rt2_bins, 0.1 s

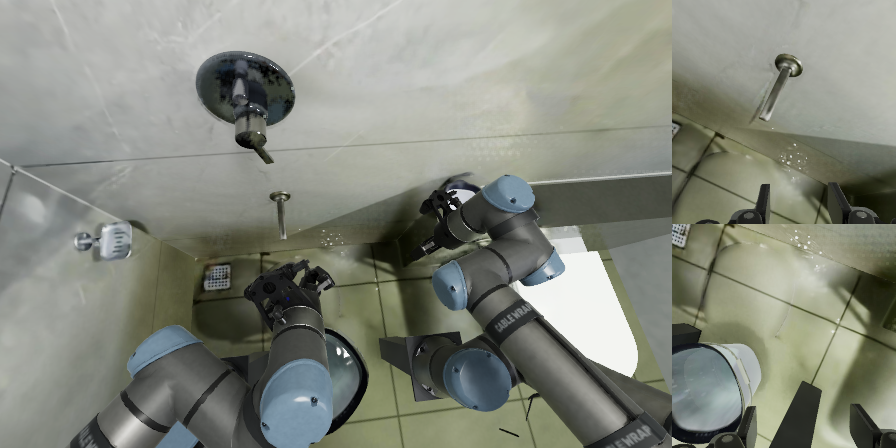R 299 -277 749, -9 22 -97, 39 -89 -24, 65. L 240 52 899, 59 3 -81, 38 -89 25, 43. Camera 142 11 1489, 33 -8 -94, -10 -99 5

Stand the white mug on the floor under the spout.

0 132 113 133 123 120 115 65 141 131 145 133 112 123 130
